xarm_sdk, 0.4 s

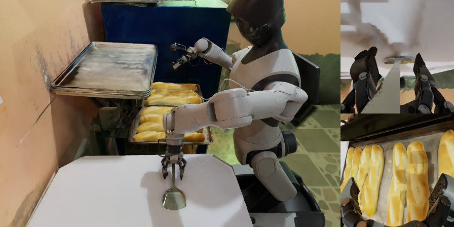R 410 -411 218, 80 31 -52, 8 -90 -42, 121. L 414 314 25, 4 49 -87, -100 9 0, 58. Camera 435 916 786, -1 -82 -57, -100 1 0
right.set_servo_cartesian([410.2, -411.2, 217.9, -141.0, -48.5, -25.8])
right.set_gripper_position(850)
left.set_servo_cartesian([414.2, 313.8, 24.9, 180.0, 29.6, -95.2])
left.set_gripper_position(408)

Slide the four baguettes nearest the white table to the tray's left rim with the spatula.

right.set_servo_cartesian([410.2, -411.3, 217.6, -141.1, -48.4, -25.8])
left.set_servo_cartesian([413.9, 311.0, 33.1, 180.0, 29.4, -95.1])
left.set_gripper_position(421)
